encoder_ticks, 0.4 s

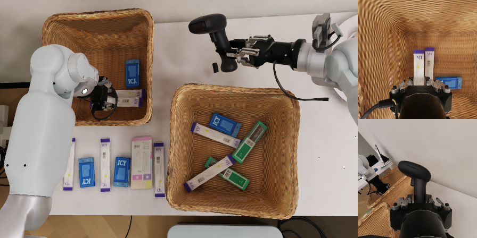R joints 9 72 -71 29 95 -15 -52, 721 10 181, 29 87 -40, 71 -48 -52, 35. L joints 4 -65 19 -36 -150 -2 -82, 615 319 56, -3 -12 -99, 100 0 -3, 28. Camera 433 45 905, 15 10 -98, 0 -99 -10
2148,2869,1246,2381,3132,1872,1458,35,2093,1314,2259,1635,338,2024,1115,28

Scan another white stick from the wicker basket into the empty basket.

2148,2869,1246,2381,3132,1872,1458,0,2093,1287,2263,1701,345,2047,1150,25
